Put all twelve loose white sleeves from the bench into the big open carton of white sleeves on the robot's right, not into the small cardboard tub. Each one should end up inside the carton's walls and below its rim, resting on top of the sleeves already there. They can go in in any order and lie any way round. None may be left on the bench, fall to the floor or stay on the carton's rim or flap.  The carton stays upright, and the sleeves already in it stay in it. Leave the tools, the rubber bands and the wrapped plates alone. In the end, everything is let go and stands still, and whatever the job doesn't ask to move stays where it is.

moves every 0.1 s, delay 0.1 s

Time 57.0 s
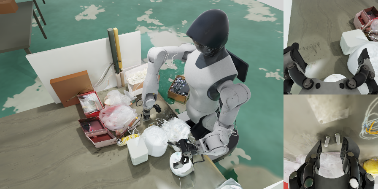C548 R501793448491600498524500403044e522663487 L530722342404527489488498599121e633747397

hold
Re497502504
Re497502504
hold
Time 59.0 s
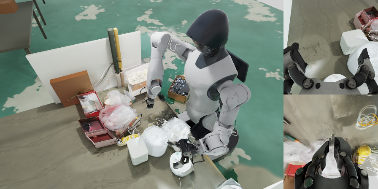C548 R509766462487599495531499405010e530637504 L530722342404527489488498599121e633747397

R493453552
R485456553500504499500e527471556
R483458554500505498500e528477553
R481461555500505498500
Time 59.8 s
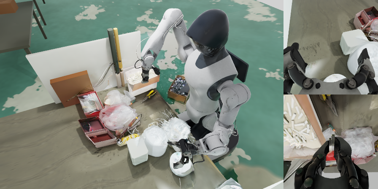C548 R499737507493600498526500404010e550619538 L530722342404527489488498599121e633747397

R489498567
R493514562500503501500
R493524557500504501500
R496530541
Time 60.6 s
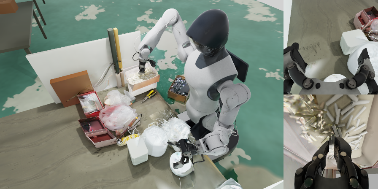C548 R493751540491600498523500403010e548625551 L530722342404527489488498599121e633747397

R501503503
hold
hold
hold
R500499501500500500540
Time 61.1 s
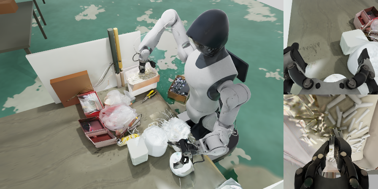C548 R494751540491600498523500403010e547626550 L530722342404527489488498599121e633747397

R500498501500500500540
R501491498500500500529
R502485494500500500510
R506476485500499498500
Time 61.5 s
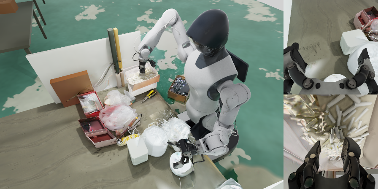C548 R494749540491600498523500403049e548624549 L530722342404527489488498599121e633747397

R509470478501499496500
R511466469502499496500
R513466462502499495500
R513470464501499496500
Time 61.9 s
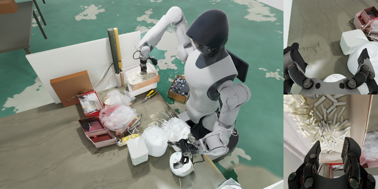C548 R499736528499600499523500403050e555618543 L530722342404527489488498599121e633747397

R510474469501499497500e514488478
R508481479e511491482
R505486486
R503493493
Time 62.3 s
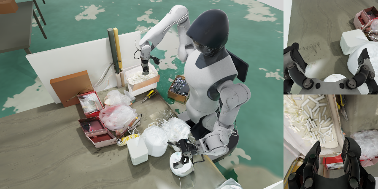C548 R502729519502600500523500403050e559615537 L530722342404527489488498599121e633747397

R501498498
hold
hold
hold
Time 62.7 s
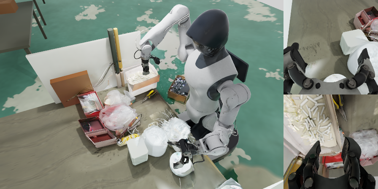C548 R502727518502600500523500403050e560614537 L530722342404527489488498599121e633747397

hold
hold
hold
hold
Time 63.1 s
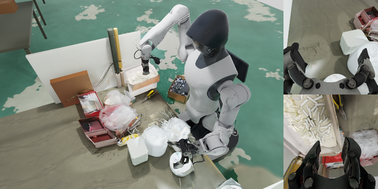C548 R502727518502600500523500403050e560614537 L530722342404527489488498599121e633747397

hold
hold
hold
hold
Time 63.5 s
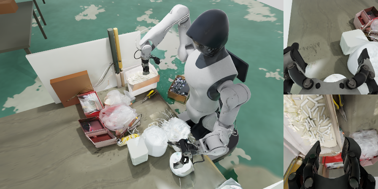C548 R503727518502600500523500403050e560614537 L530722342404527489488498599121e633747397

hold
hold
hold
hold
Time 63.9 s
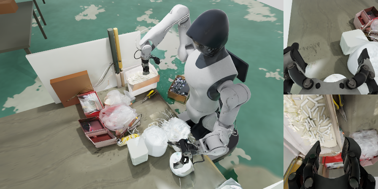C548 R503727518502600500523500403050e560614537 L530722342404527489488498599121e633747397

done
